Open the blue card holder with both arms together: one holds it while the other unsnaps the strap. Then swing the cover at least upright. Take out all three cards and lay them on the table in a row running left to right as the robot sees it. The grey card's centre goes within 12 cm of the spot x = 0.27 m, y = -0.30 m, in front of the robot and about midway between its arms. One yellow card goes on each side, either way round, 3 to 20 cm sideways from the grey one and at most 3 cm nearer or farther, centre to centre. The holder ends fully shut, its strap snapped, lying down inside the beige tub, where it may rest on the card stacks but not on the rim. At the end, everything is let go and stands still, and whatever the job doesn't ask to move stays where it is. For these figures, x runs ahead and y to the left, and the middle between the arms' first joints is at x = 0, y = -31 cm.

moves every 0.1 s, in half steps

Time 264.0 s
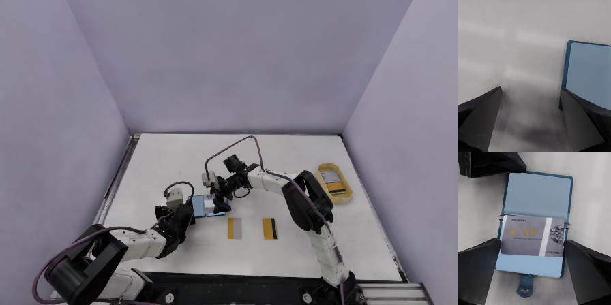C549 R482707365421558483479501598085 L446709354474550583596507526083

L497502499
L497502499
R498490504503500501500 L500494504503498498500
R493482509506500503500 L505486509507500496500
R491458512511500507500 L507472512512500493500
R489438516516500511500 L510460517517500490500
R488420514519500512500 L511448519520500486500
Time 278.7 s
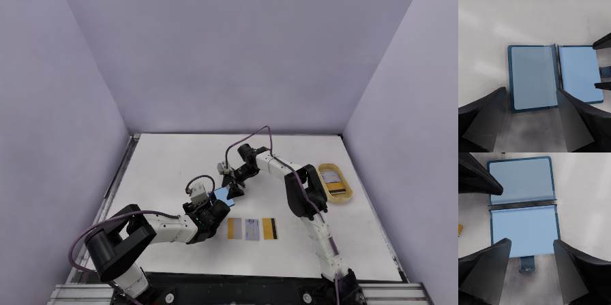C549 R494708377421554471466501594057 L475706359477550584592484535072

R505538488495502496500 L495520496
R503536489495502496500 L495516496
R503532489494502497500 L494516494
R504528491495502496500 L492516495
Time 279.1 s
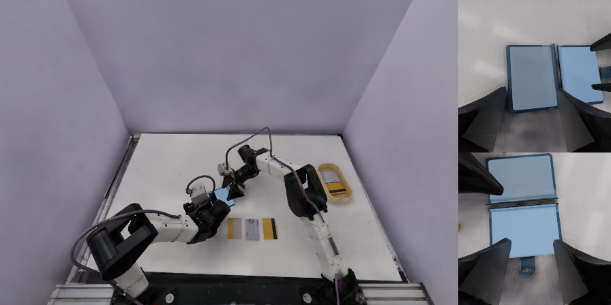C549 R495709377421554471466500594057 L475707359477550584592483535072

R504526491494502497500 L491516493
R503528489494502497500 L491516493
R504524491494502497500 L491514493
R504522491495502496500 L491512493
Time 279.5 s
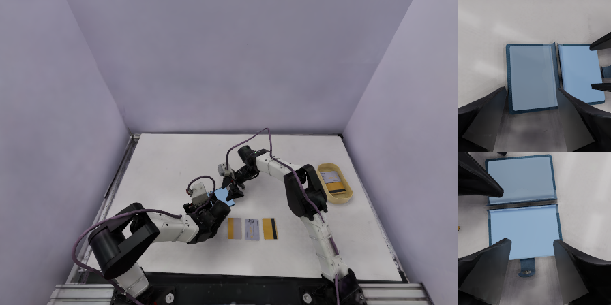C549 R494710377420552471466500594057 L475708359477550583592484535072

R507522491496500493500 L491508493
R509520492496500493500 L492508495
R509520492497500490500 L492506495
R508520493498500492500 L495504496
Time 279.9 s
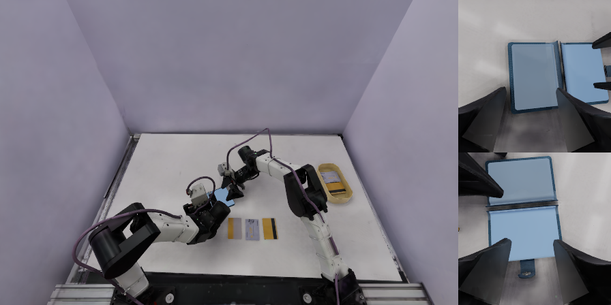C549 R494710377419551471466500594057 L475709359476550583592485535072

R509520495498500492500 L496502498
R509520495498500492500
R509518495498500492500
R506518494498500492500
R506516494498500492500
R506516494498500492500
R506516494499500494500
R506516494499500494500
R506516494499500494500
R506516494499500494500
R506516494499500494500
R506516494498500492500
R506516494499500494500
R506516494499500494500 L505500497500502500500
R506516494499500494500 L510502494500504500500
R506516494499500494500 L516502491499506498500
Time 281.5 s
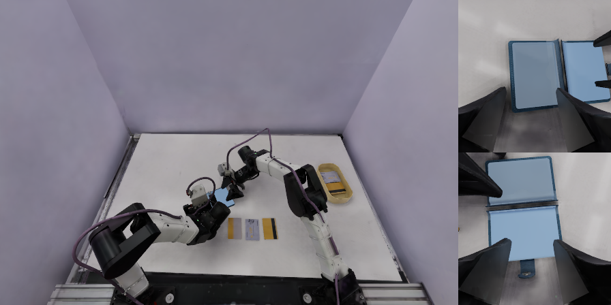C549 R494710377419551471466500594057 L475709358477550583593486535072

R506516494499500494500 L520502491499508498500
R506516494499500494500 L515502494499506498500
R506516494499500494500 L518500494499506498500
R506516494499500494500 L520500495500506496500
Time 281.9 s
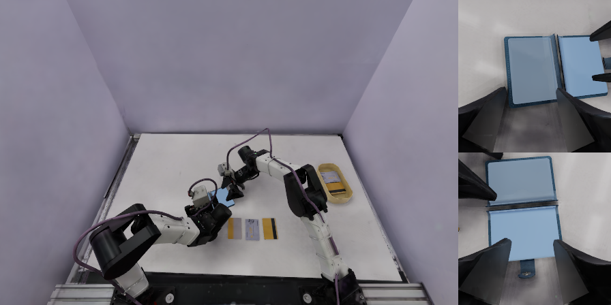C549 R494710377419551471466500594057 L476709357478550584593486533072

R506516494498500492500 L521500497499506494500
R506516494499500494500 L519500500500506493500
R506516494499500494500 L515498503500504493500
R506516494499500494500 L513498502501504495500
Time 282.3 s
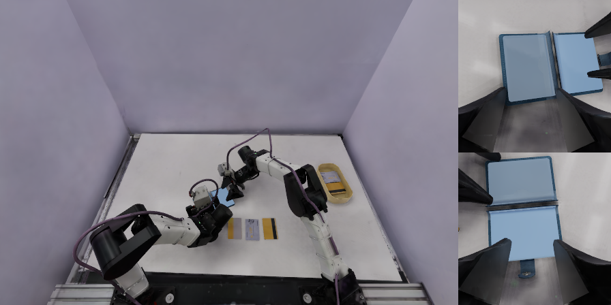C549 R494710377419551471466500594057 L478709357481551584594484531072

R506516494498500492500 L510500501
R506516494498500492500 L510500501
R506516494499500494500 L510498501
R506516494499500494500 L510498501
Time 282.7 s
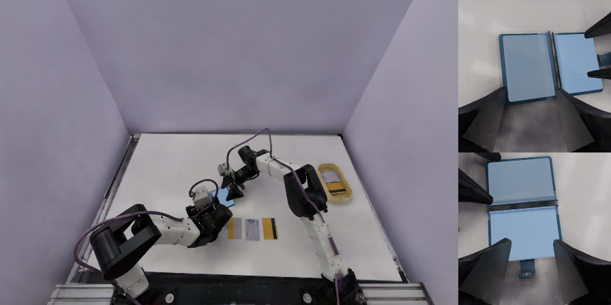C549 R494710377419551471466500594057 L478709357481550584594484531072

R506516494499500494500 L510498501
R506516494499500494500 L510498501
R506516494498500492500 L510498501
R506516494499500494500 L510498501
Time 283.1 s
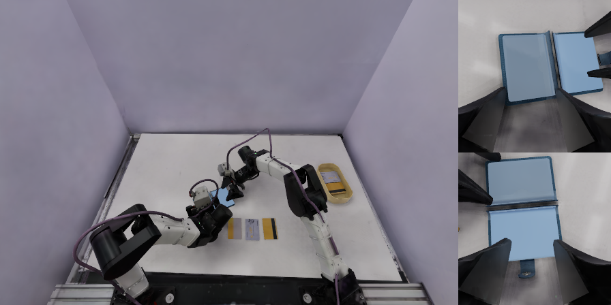C549 R494710377419551471466500594057 L478709357481551584594484530072

R506516494499500494500 L508498502
R506516494497500495500 L508498502
R506516494498500492500 L508498502
R506516494498500492500 L508498502
R506516494499500494500 L508498502
R506516494499500494500 L506498503
R506516494499500494500 L505498501
R506516494499500494500 L505498501
R506516494499500494500 L505498501
R506516494498500492500 L505498501
R506516494499500494500 L505498501
R506516494499500494500 L505498501
R506516494498500492500 L505498501
R506516494499500494500 L506494503
R506516494499500494500 L506490503501500495500
R506516494499500494500 L508484505503500494500
R506516494499500494500 L509480504505500492500
R506516494498500492500 L510474506506500490500
R506516494499500494500 L511468507507500489500
R506516494499500494500 L511462507507500489500
R506516494499500494500 L512458509508500486500
R506516494499500494500 L515454510510500485500
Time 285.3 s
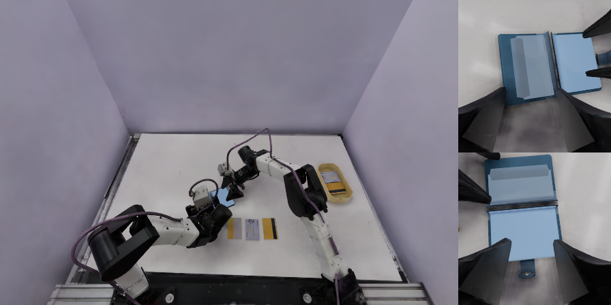C549 R494710377419551471466500594057 L478708357482550584594484530072

R506516494499500494500 L515452510510500485500
R506516494499500494500 L516452511511500484500
R506516494499500494500 L516452511511500484500
R506516494499500494500 L516458511510500485500
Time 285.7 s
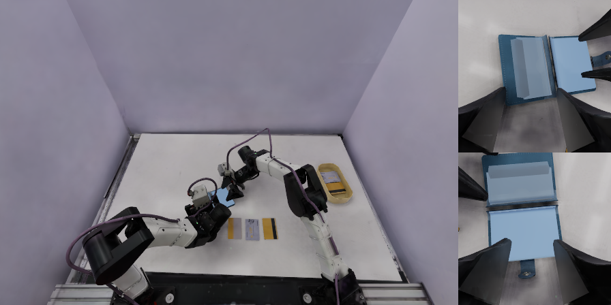C549 R494710377419551471466500594057 L478706357483550585594481530072

R506516494499500494500 L516462511508500486500
R506516494499500494500 L516466511509500488500
R506516494499500494500 L516466511509500488500
R506516494499500494500 L516466511509500488500
R506516494499500494500 L516466511509500488500
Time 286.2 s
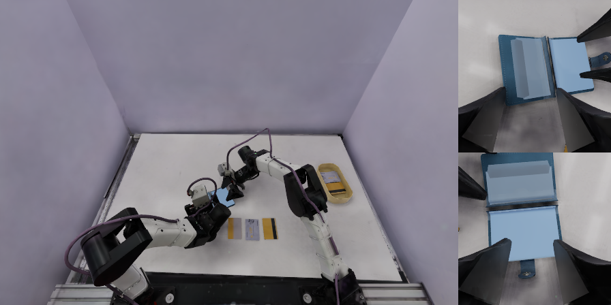C549 R494710377419551471466500594057 L478705357483549585594481529072

R506516494499500494500 L516468511509500488500
R506516494499500494500 L514476512507500489495
R506516494499500494500 L513482511506500490495
R506516494499500494500 L513484511506498490500
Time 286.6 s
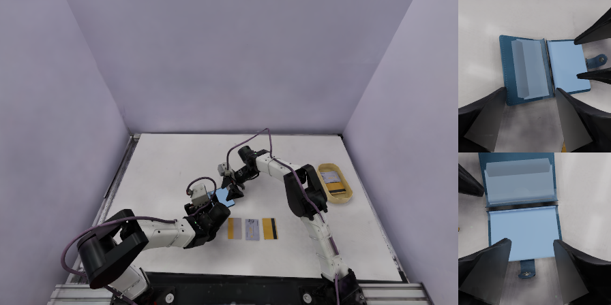C549 R494710377419551471466500594057 L478704357484548586594480529070

R506516494499500494500 L516484511506500490500
R506516494499500494500 L516484511506500490500
R506516494499500494500 L516484511506500490500
R506516494499500494500 L516484511506500490500
R506516494499500494500 L516484511506500490500
R506516494499500494500 L516484511506500490500
R506516494499500494500 L516484511506500490500
R506516494499500494500 L516484511506500490500
R506516494499500494500 L514480515500494500500
R506516494499500494500 L512478516493490509500
R506516494499500494500 L515472517493490509500
R506516494499500494500 L512474516496492505500
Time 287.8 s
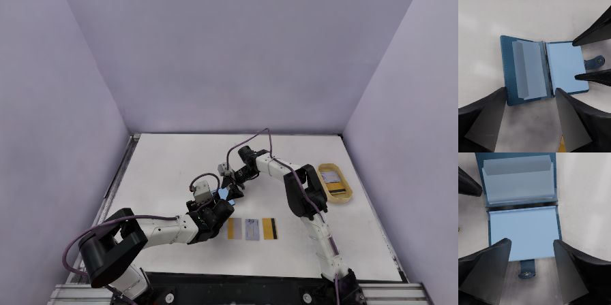C549 R494710377419551471466500594057 L479701358480550584594485531069

R506516494499500494500 L510478513500492500500
R506516494498500492500 L510482513501494497500
R506516494499500494500 L510480513501494497495
R506516494499500494500 L510480513501494497495
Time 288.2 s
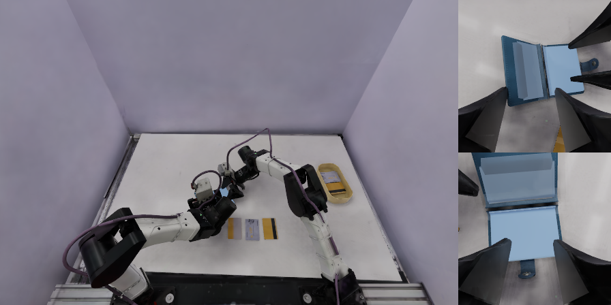C549 R494710377419551471466500594057 L480698358479550584594487531067

R506516494499500494500 L513480513502494496493
R506516494499500494500 L515482514501494495500
R506516494499500494500 L515488514501494495495
R506516494499500494500 L498500508496494505500
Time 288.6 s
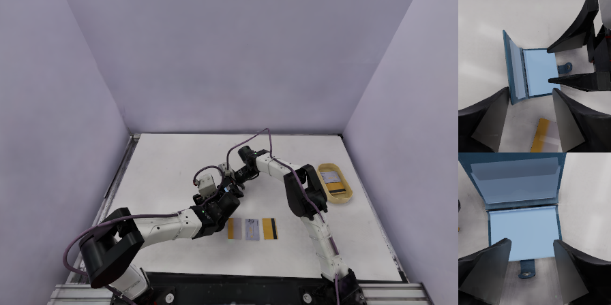C549 R494710377419551471466500594057 L487693361486548586592474529061

R506516494499500494500 L472518500492492518500
R506516494499500494500 L460526496491492524500
R506516494499500494500 L456530493490492527500
R506516494499500494500 L456528493490492527500
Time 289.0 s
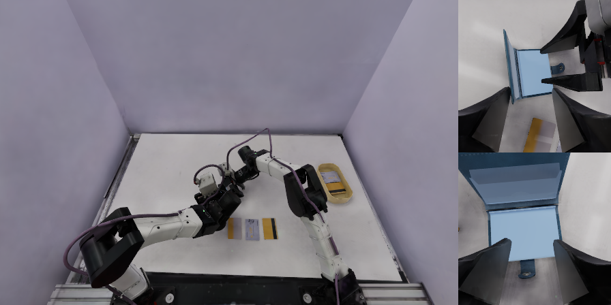C549 R494710377419551471466500594057 L489692361488548587592472529061

R506516494499500494500 L454530492490492527500
R506516494499500494500 L454528492490492527500
R506516494499500494500 L455526491490492527500
R506516494499500494500 L458520492491492524500
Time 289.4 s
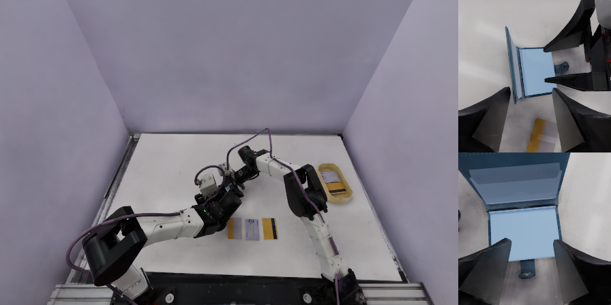C549 R494710377419551471466500594057 L488694361486549586592475529061

R506516494499500494500 L464514491493494520500
R506516494499500494500 L471508494495494515500
R506516494499500494500 L476506495495496512500
R506516494499500494500 L485504497497498506500
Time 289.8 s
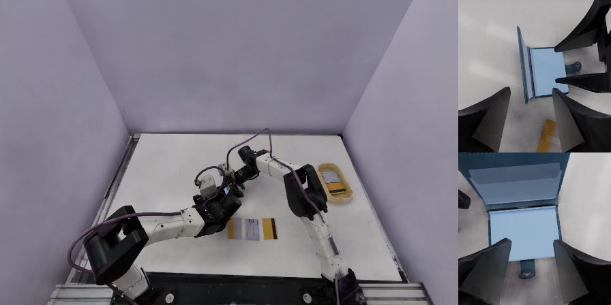C549 R494710377419551471466500594057 L485696360481550584593482532061

R506516494499500494500 L490502499
R506516494497500495500
R506516494499500494500
R506516494499500494500
R506516494499500494500
R502496499501500497500
R497476506505500501500
R495460508509500504500
R494442510515500505500
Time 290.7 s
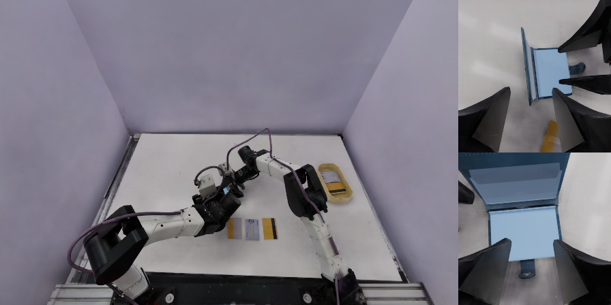C549 R494710377419551471466500594057 L484696360479550584593484532061

R494426510516500507500
R493410511519500509500
R493412511518500510500
R492414514517500513500
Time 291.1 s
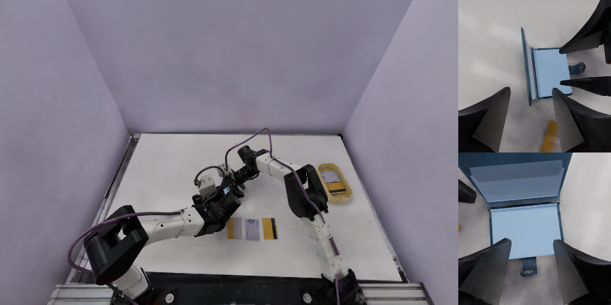C549 R495710376421555472466500594056 L484696360480550584593484532061

R508400521504502511494
R528386528491504508494
R552386537490506515470 L506502503500494500500
R567400547495506526474 L513506511500488500500
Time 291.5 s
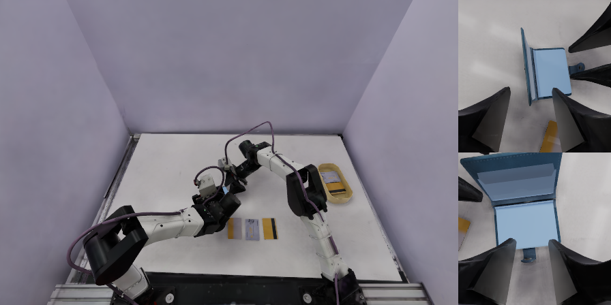C549 R499704379423557471468506595035 L484696360479550584593483533061

R578432530495506531460 L523506515499488498491
R566444521498504536474 L530506519501490497491
R534446515506500534483 L523504512502492499494
R512458505508500530484 L525504511502494499495
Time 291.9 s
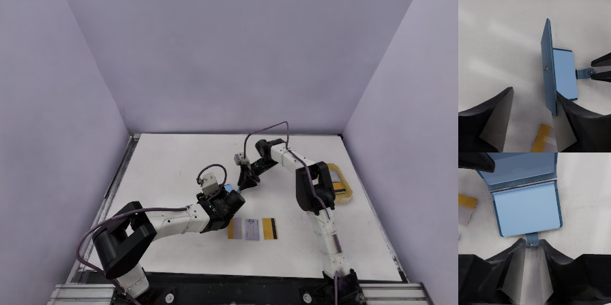C549 R510703381418549471471509595017 L487696362478551583591481536052

R505470501510502522484 L529504513503496498495
R501476502509504516484 L536502518503496498494
R500480504508504509490 L535502516505496497500
R499480505506502506490 L534498515504496495500
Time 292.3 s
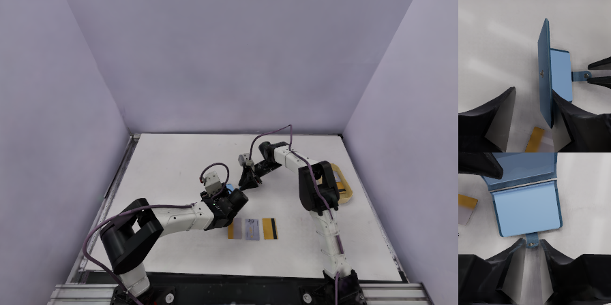C549 R511703381414544473472505596017 L489697364477551583591480537046

R499480505505502504490 L530496512504498495500
R499480505505502504490 L532496511504498495500
R499480505505502504490 L533498513504498495500
R499480505505502504490 L532500511
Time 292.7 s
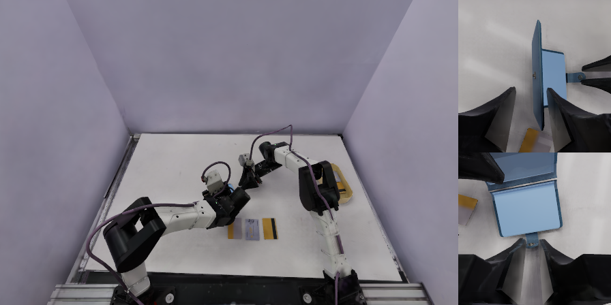C549 R511703381414543473472504596016 L491697366478550583590479537046

R499480505 L531500510504498495500
R499480505 L533498508506498494500
R499480505 L530496508506498494500
R499480505 L527496507504498495500
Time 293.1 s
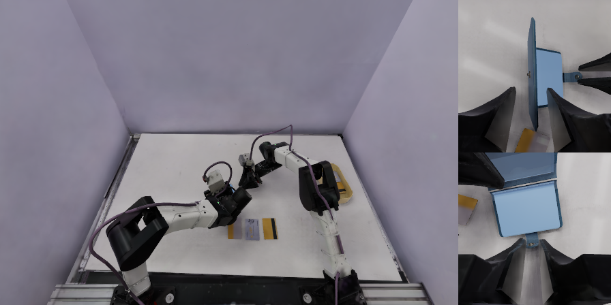C549 R511703381414543473472504596016 L493697366478550584590477537046

R499480505 L523496507504498495500
R499480505 L523496507
R499480505 L522500506
R499480505 L522500506
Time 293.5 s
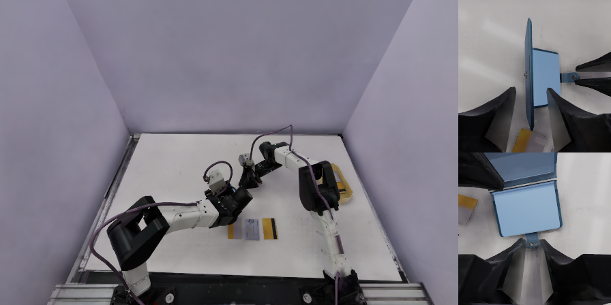C549 R511703381414543473472504596016 L494697367479550584590476537046

R499480505 L516500504
R499480505 L508498502
R499480505
R499480505
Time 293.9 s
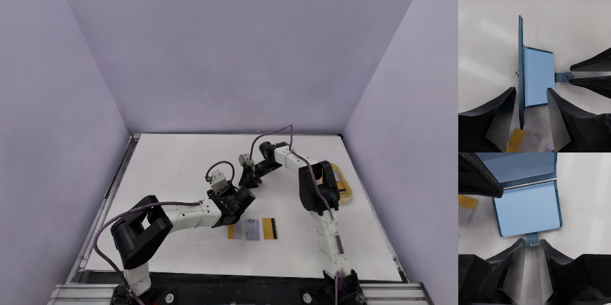C549 R511703381414543473472504596016 L496697367479549584589474537046

R499480505
R499480505 L498504497
R499480505 L498504497
R499480505 L498504497
R499480505 L496504498
R499480505 L497504499
R499480505 L497502499
R499480505 L497504499
R499486503504502502527 L497502499
R500494500504502502527 L497502499
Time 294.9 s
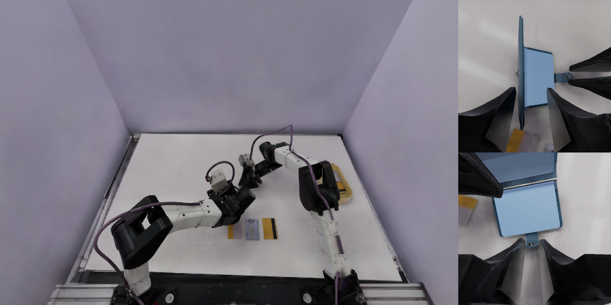C549 R512705380415544473472506596029 L496696367479549585589474537046

R500494500504502502524
R490474511510502508500
R488448528514502515500
R494436534516502519500
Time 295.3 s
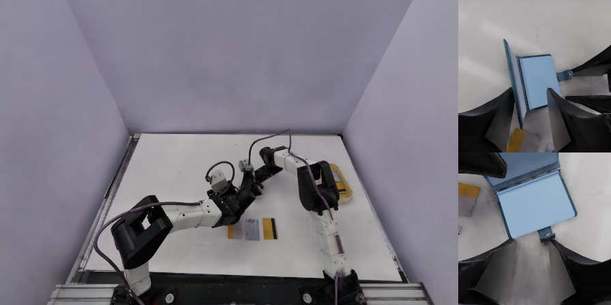C549 R514710378417548471473511596042 L496696367479549584589475537046

R499436538516502519500
R504434539516502519500
R504432539516500519500
R507432540516502519500
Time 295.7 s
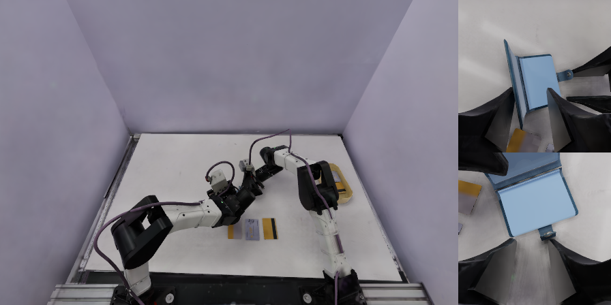C549 R515710378418548470472512595042 L496696367479549584589475537046

R508432542517502518500
R507432540518502519500
R500434539518502519500
R495432538518502519500
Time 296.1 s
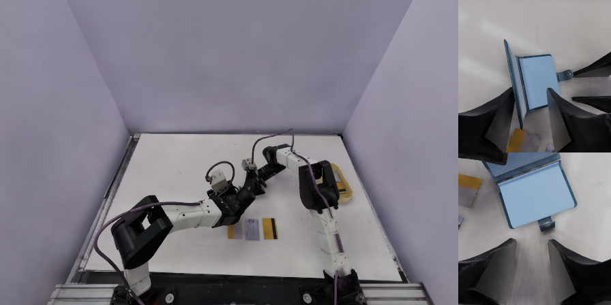C549 R517710379418549470472512595042 L496696367479549584589475537046

R492432537518502519500
R489432537517502520500
R489432537517502520500
R489432537517502520500
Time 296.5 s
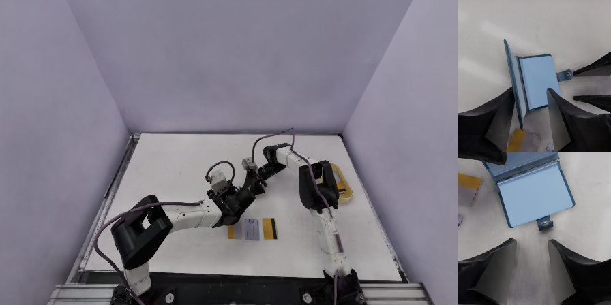C549 R518709380418549470472511595042 L496696367479549584589475537046

R489438532517502520500
R488450519510502517500
R488460507506500515500
R486464504505500513500
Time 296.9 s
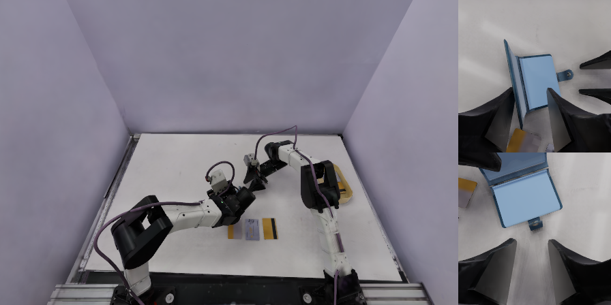C549 R517706383415546472472506596042 L496696367479549584589475537046

R489468504505500509500
R491474505506500506500
R496480505506500503500
R498490504
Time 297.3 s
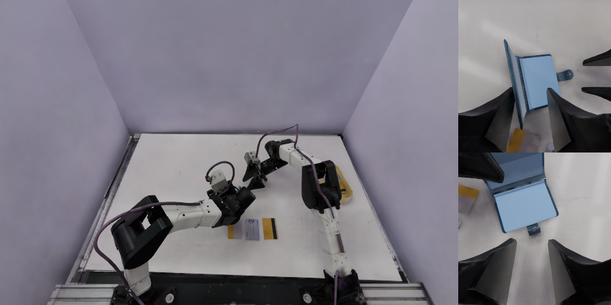C549 R516702383414543474472503596042 L496696367479549584589475537046

hold
R500506500
R502510499
R503510498
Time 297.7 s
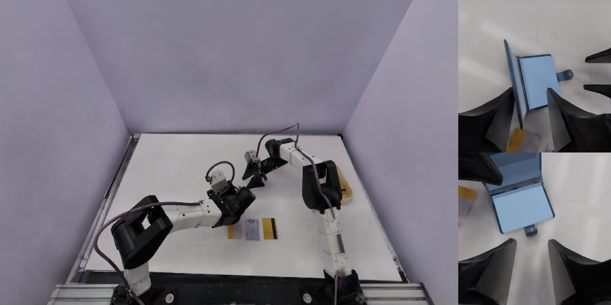C549 R516701384413543474472501596042 L496696367479549584589475537046

R503510498
R502510496
R502510496
R502510496
R502510496
R502510496 L494502494500492500500
R502510496 L488506491500484500500
R502510496 L488506491499484503500
R502510496 L486502492501480502500
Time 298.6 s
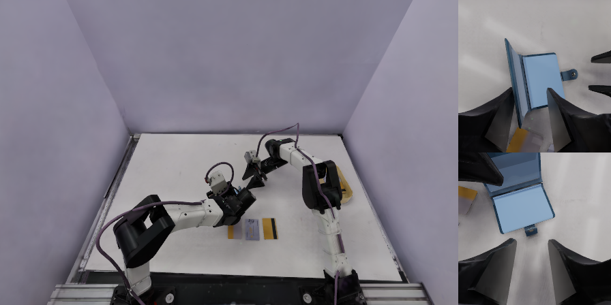C549 R516701384413543474472501596042 L495698366476551583588476541046

R501508497 L483496491504478502500
R502506499 L481494491504478502500
R502506499 L476496491505476504500
R502506499 L474498487505474504500
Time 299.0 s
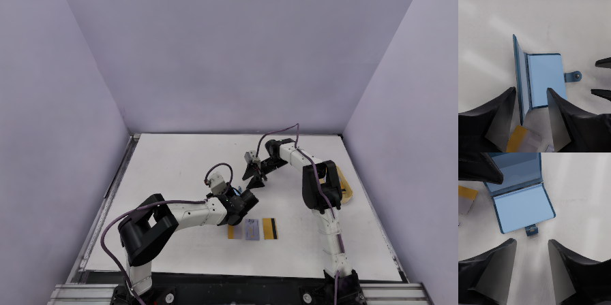C549 R516701384413543474472502596042 L494699365470552580584475548046

R502506499 L476496491505476504500
R500506500 L479494492504482507500
R501504502 L481492495506486506500
L485490497506490506478
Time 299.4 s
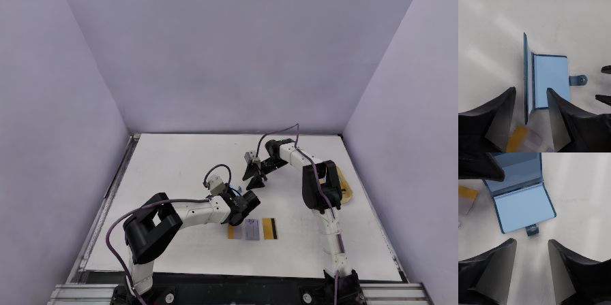C549 R516701383413543474472502596042 L493700364464552578580475554042

L488490500506494506478
L491488501506496506485
L494490501506496506500
L496492500
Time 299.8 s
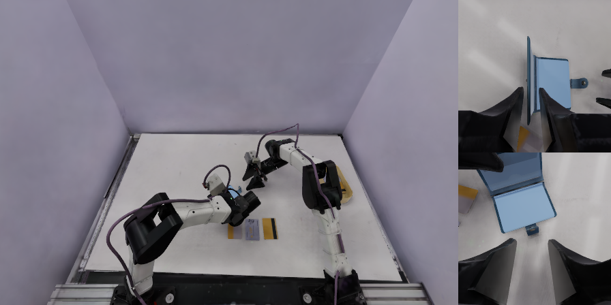C549 R516702384414543474472502596042 L492698364462550578580475555024

L498496501
L497500499500500500475
L497500499498500501475
L500502500499500498486
